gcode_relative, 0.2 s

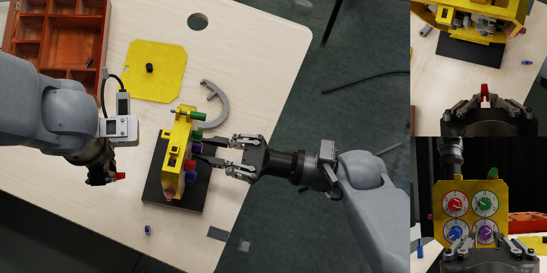R 441 187 81, -21 98 1, 98 21 0, 31. L 332 315 73, 8 -5 -100, -90 -44 -5, 15. Camera 108 33 1015, 35 15 -92, 40 -92 0

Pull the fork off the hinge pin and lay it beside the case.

T1 G91 G1 X0.0 Y0.0 Z0.0 A0.0 B0.0 C0.0 S31.9
T2 G91 G1 X4.5 Y5.2 Z-8.7 A1.1 B0.4 C-4.3 S0.0
